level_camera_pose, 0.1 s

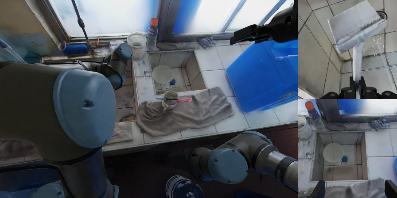R 333 312 351, -8 86 51, 99 1 14, 87. L -250 717 456, -58 81 9, -12 2 -99, 9. Camera 740, 7 92 39, 100 -8 0
R583578338492586551599501514087 L438679364442581509488502401009

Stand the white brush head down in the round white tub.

L446665374439570536465516408000
